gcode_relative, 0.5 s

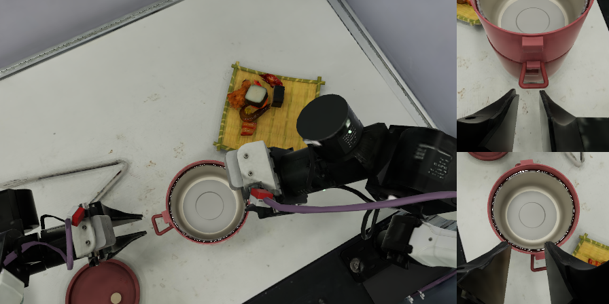R 215 -70 242, 24 78 -58, 96 -29 2, 36. L 267 114 145, -15 -93 -35, -99 16 1, 22. Camera 158 2 775, 23 -14 -96, -48 -88 1

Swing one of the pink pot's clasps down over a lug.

T1 G91 G1 X10.9 Y-33.5 Z-43.8 A6.1 B-0.4 C2.3 S21.7
T2 G91 G1 X0.0 Y0.0 Z0.0 A0.0 B0.0 C0.0 S21.5
